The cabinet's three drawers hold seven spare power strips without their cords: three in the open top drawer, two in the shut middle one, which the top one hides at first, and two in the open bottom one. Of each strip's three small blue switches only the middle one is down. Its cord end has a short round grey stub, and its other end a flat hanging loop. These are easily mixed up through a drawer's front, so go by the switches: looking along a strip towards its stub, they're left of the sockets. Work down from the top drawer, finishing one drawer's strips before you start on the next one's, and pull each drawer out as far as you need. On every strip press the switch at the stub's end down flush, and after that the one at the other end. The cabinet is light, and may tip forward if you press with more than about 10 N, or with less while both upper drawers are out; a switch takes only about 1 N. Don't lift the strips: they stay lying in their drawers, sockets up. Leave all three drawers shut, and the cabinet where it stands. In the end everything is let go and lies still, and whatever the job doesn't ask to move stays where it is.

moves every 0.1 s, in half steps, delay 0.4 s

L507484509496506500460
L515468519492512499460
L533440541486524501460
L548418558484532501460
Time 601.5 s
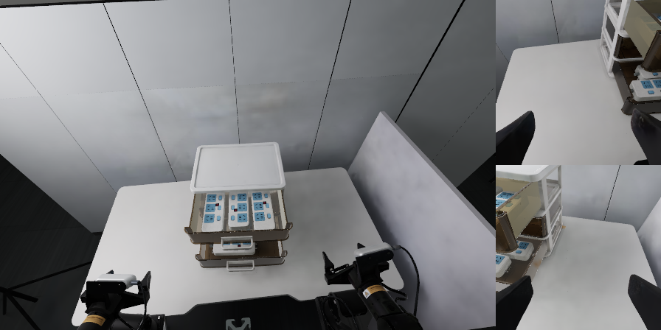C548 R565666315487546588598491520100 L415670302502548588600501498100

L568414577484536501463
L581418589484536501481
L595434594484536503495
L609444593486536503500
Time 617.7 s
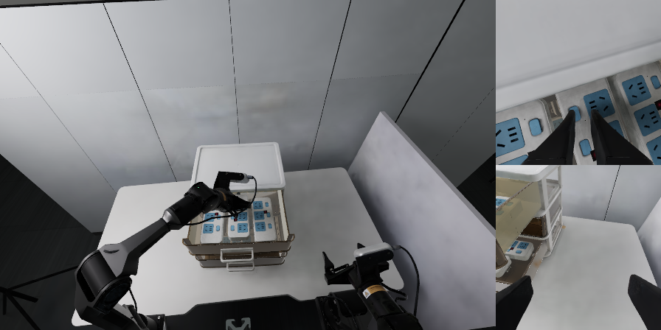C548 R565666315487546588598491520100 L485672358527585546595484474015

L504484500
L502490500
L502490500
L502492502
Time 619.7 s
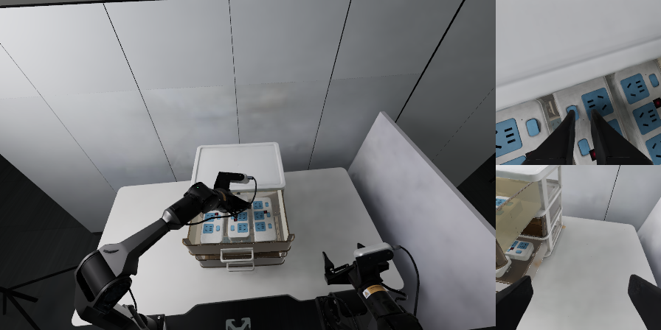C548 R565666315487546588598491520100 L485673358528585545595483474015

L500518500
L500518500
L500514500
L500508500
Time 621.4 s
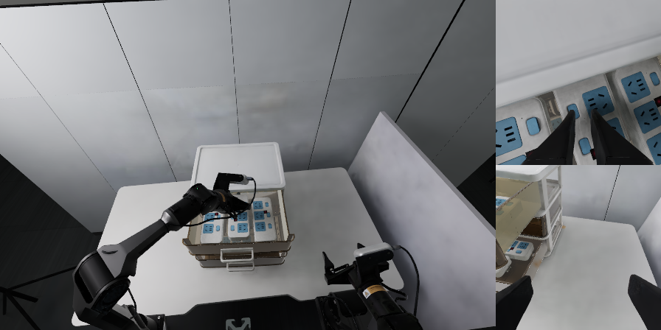C548 R565666315487546588598491520100 L485673358529584546595482473015

L506494398482520501500
L505496414482518501500
L502494448490512499500
L502490472496506500500
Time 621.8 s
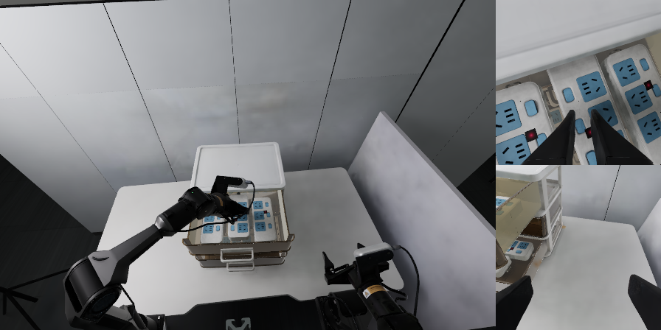C548 R565666315487546588598491520100 L485671350531585543594482470015

L503486486
L503484490
L500484494
L500484494
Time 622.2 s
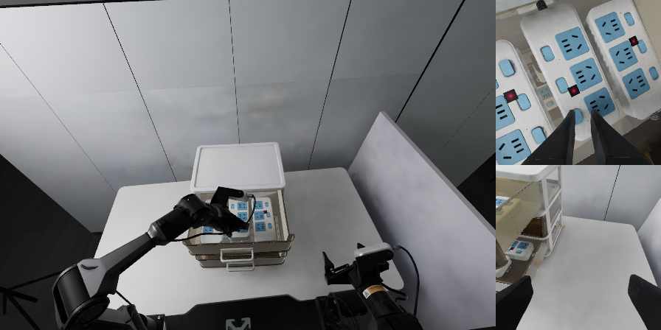C548 R565666315487546588598491520100 L485672338533589532591479464015

L502484496
L502488498
L502490500
L502494502
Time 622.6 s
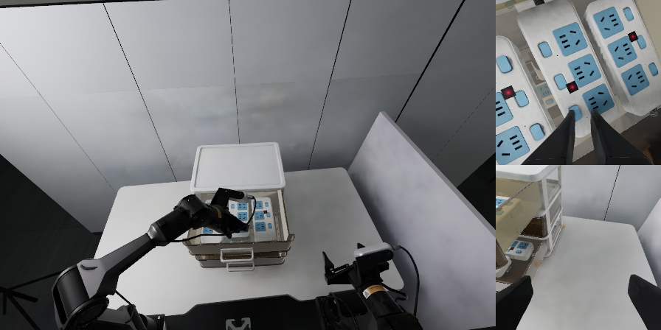C548 R565666315487546588598491520100 L485672337532589531591480464015

L500496502
hold
hold
hold
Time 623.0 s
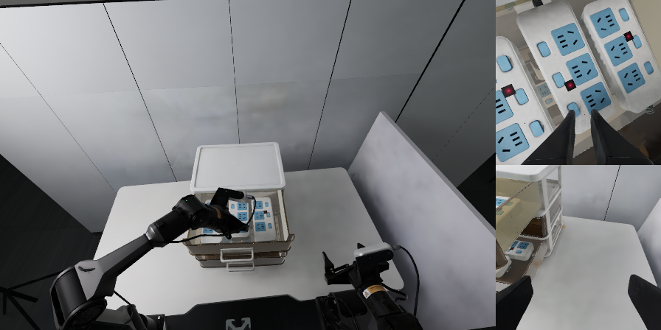C548 R565666315487546588598491520100 L485671337533589531591479463015

L502514500498502502500
L504528496496502506500
L504532496493502508500
L504536498493502508500
L502534498493500508500
L500530498494500506500
L498526498496500506500
L498522498496500504500
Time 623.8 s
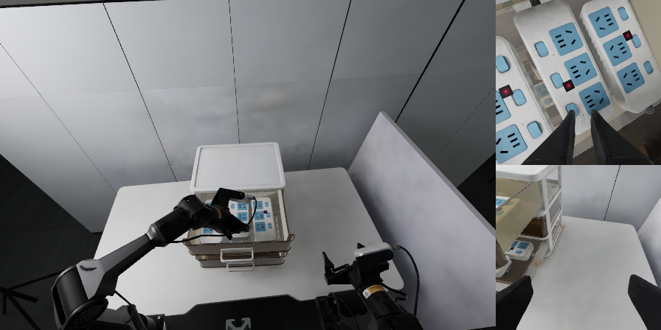C548 R565666315487546588598491520100 L486672337533589531591480463015

L498522498
L498522498
L498520498
L498520500
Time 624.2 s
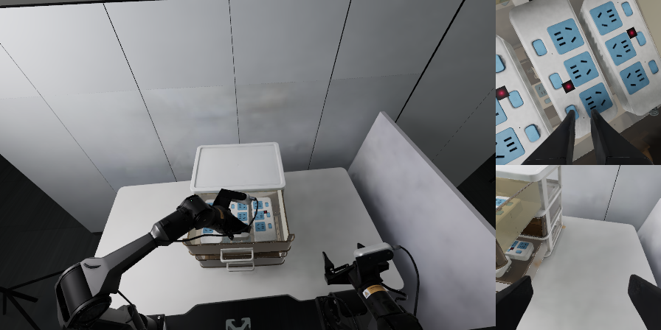C548 R565666315487546588598491520100 L486673337531590529591480463015

L500516500
L500508500
L500506500
L500504500
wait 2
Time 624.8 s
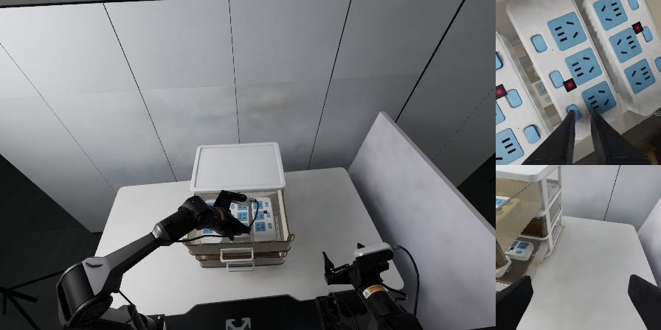C548 R565666315487546588598491520100 L486675336530591528591481463015

hold
hold
L500470500506500494500
L500440500511500487500
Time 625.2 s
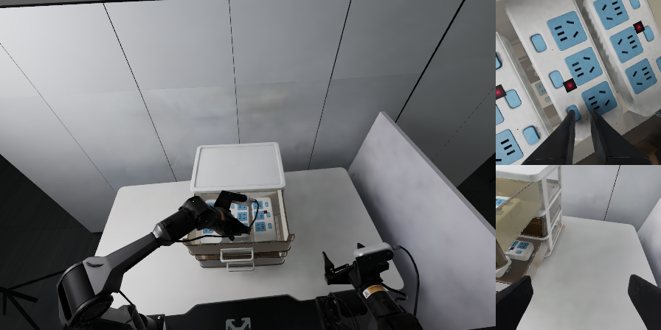C548 R565666315487546588598491520100 L486676336530591528591481463015

L496446500511500489500
L494458500509500493500
L470472502504500500500
L446480504504498506500
L436488501499504516500
L436498499494510522500
L456498499497510518500
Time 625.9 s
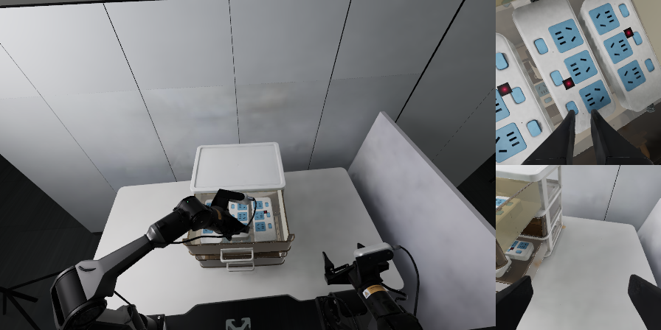C548 R565666315487546588598491520100 L485672336533589531590479463015

L478490500499506510500
L494486502
L496486504
L496488504
